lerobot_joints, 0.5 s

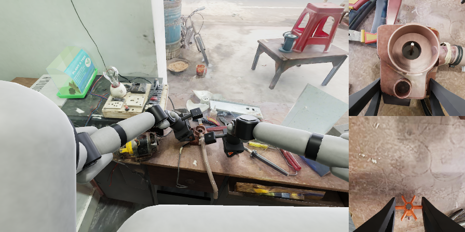R joints -32 39 -59 -97 -29 49 -64, 472 -167 22, 0 -5 -100, 100 -6 0, 32. L joints -31 20 -49 -74 5 23 -43, 551 -10 40, 14 -60 -79, -97 -23 0, 55. Torso joints 707. Base. Camera 64 61 639, 71 0 -71, 1 -100 1
{"right_j1.pos": -32.4, "right_j2.pos": 38.7, "right_j3.pos": -59.3, "right_j4.pos": -97.3, "right_j5.pos": -29.1, "right_j6.pos": 49.1, "right_j7.pos": -64.4, "right_grip.pos": 36, "left_j1.pos": -31.3, "left_j2.pos": 20.3, "left_j3.pos": -48.6, "left_j4.pos": -73.8, "left_j5.pos": 4.6, "left_j6.pos": 22.8, "left_j7.pos": -43.0, "left_grip.pos": 61, "t1.pos": 707.4, "forward.pos": 0.0, "left.pos": 0.0, "turn_left.pos": 0.0}

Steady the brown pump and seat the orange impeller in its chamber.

{"right_j1.pos": -28.8, "right_j2.pos": 50.2, "right_j3.pos": -48.9, "right_j4.pos": -110.7, "right_j5.pos": -15.2, "right_j6.pos": 43.9, "right_j7.pos": -60.1, "right_grip.pos": 31, "left_j1.pos": -31.2, "left_j2.pos": 20.3, "left_j3.pos": -48.5, "left_j4.pos": -73.8, "left_j5.pos": 4.6, "left_j6.pos": 22.8, "left_j7.pos": -43.0, "left_grip.pos": 56, "t1.pos": 707.4, "forward.pos": 0.0, "left.pos": 0.1, "turn_left.pos": 0.0}
